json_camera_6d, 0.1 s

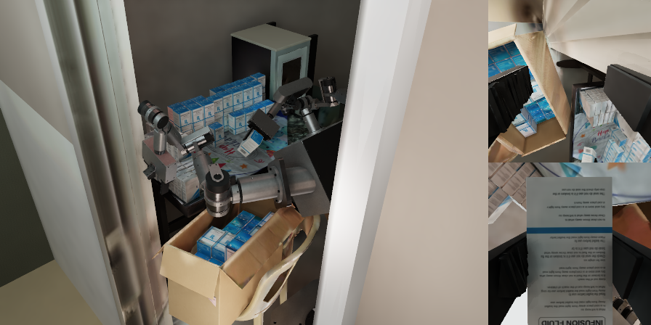R 33 -98 2073, -53 74 -41, 75 64 17, 56. L -307 72 1528, -18 68 71, -65 -63 43, 72. Camera 1222, 0 -83 -56
{"right": {"position": [0.033, -0.098, 2.073], "rotation": [-0.392, 0.217, 0.894, 0.750, 0.638, 0.174], "gripper": 0.056}, "left": {"position": [-0.307, 0.072, 1.528], "rotation": [-0.741, 0.385, -0.550, -0.648, -0.626, 0.434], "gripper": 0.072}}

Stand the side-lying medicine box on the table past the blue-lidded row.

{"right": {"position": [0.041, -0.106, 2.117], "rotation": [-0.118, 0.376, 0.919, 0.762, 0.628, -0.160], "gripper": 0.051}, "left": {"position": [-0.306, 0.072, 1.528], "rotation": [-0.742, 0.385, -0.550, -0.647, -0.627, 0.434], "gripper": 0.071}}
